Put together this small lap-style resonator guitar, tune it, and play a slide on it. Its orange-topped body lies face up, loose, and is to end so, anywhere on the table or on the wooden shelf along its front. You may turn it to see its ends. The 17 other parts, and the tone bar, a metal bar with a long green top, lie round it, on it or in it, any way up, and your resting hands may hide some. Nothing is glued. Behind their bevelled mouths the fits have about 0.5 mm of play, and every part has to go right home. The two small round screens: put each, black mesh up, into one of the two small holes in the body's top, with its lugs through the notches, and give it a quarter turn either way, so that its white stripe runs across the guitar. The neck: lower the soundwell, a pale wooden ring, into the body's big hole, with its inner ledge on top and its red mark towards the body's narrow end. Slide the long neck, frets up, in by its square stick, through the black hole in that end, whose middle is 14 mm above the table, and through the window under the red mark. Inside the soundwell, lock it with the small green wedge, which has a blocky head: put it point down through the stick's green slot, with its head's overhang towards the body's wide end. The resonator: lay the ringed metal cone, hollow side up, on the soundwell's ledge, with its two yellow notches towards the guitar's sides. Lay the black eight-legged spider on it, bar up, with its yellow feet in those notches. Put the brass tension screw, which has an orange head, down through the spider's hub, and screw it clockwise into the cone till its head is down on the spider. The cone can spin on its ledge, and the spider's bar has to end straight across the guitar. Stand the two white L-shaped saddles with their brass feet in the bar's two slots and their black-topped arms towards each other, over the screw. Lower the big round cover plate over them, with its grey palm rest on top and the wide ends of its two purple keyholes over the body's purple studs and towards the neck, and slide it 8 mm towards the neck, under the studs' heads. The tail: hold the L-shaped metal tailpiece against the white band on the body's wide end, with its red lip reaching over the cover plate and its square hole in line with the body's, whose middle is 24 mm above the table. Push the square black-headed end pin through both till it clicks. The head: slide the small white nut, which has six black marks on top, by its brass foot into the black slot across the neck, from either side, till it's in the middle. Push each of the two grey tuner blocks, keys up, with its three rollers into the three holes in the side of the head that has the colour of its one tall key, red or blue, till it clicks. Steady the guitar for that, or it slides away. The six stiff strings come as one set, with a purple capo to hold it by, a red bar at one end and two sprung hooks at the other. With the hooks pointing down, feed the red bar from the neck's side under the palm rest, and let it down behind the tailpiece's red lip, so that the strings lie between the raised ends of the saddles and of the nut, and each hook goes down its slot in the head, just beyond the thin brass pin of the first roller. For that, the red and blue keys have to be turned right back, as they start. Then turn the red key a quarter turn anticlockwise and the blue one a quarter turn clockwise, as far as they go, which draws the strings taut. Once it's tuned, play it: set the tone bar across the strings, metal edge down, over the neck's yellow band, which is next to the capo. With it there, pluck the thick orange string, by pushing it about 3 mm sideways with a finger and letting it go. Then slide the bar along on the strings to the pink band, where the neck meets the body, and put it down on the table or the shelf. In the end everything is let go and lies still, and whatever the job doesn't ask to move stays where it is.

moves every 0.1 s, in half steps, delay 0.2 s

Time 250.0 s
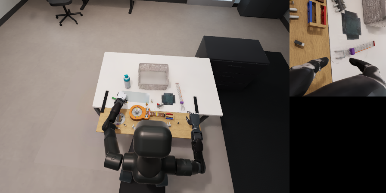C559 R603777371472572564512437576035e612792272 L454814429488599501544505589027e439771340

R504500498
hold
hold
hold
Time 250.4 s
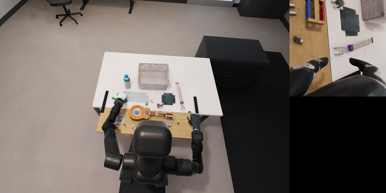C559 R604777370473571565513436575035e610794272 L454814429488599501544505589028e439771340

hold
L498508502
L498516502
L496518500
L498518498
L500518498
